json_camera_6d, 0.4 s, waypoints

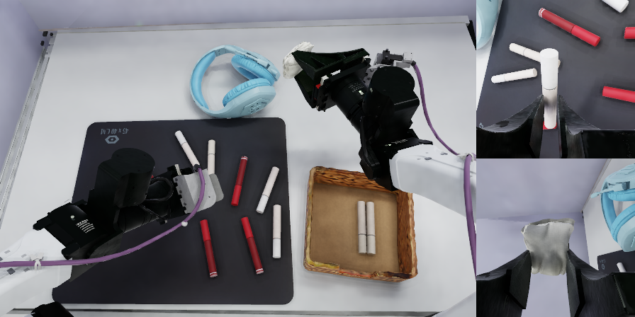R 112 -173 661, -43 -77 47, 6 50 86, 37. L -91 54 692, 63 -21 75, 33 94 -2, 14. Camera 737, -4 -44 -89
{"right": {"position": [0.112, -0.173, 0.661], "rotation": [0.898, -0.405, 0.168, 0.063, 0.498, 0.865], "gripper": 0.037}, "left": {"position": [-0.091, 0.054, 0.692], "rotation": [0.705, -0.262, -0.659, 0.335, 0.942, -0.016], "gripper": 0.014}}

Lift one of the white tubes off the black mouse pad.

{"right": {"position": [0.010, -0.118, 0.639], "rotation": [0.773, -0.579, 0.261, 0.076, 0.493, 0.867], "gripper": 0.000}, "left": {"position": [-0.068, 0.014, 0.592], "rotation": [0.553, 0.571, -0.606, 0.047, 0.705, 0.707], "gripper": 0.000}}
